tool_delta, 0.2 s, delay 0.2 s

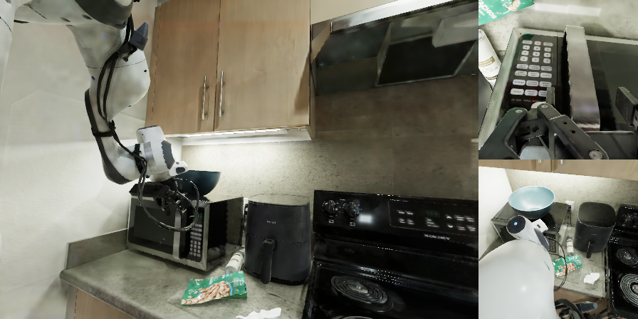R -238 161 756, 17 87 45, -94 1 34, 66. Camera 391, 0 -8 100, 100 -4 0

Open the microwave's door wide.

R494501527499498501499
